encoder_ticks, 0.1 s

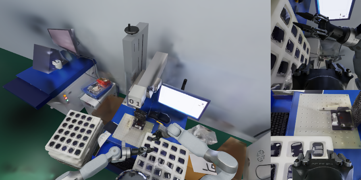R joints 6 40 -63 92 46 -36 -34, 518 -121 82, 20 48 -85, 94 -34 2, 43. L joints 49 -48 22 -105 -127 28 -3, 379 -119 162, 21 -96 -17, 3 -17 99, 33. Camera -40 -18 1295, 68 4 -73, 5 -100 -1
2116,2500,1337,3089,2574,1639,1656,43,2610,1498,2296,859,607,2364,2017,33

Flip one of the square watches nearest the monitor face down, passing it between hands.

2100,2514,1332,3078,2573,1648,1668,42,2610,1498,2296,859,607,2364,2017,32
